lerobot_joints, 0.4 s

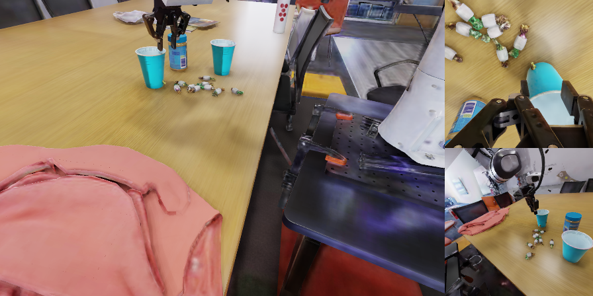R joints 17 35 -24 -108 18 150 9, 674 -79 151, 17 -8 -98, 45 89 0, 41. Camera 189 584 378, 31 -74 -60, -90 -43 5
{"j1.pos": 16.9, "j2.pos": 34.8, "j3.pos": -23.8, "j4.pos": -108.1, "j5.pos": 18.1, "j6.pos": 149.7, "j7.pos": 9.1, "grip.pos": 47}

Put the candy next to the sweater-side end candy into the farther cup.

{"j1.pos": 20.5, "j2.pos": 38.4, "j3.pos": -25.9, "j4.pos": -113.5, "j5.pos": 19.6, "j6.pos": 157.5, "j7.pos": 23.9, "grip.pos": 46}
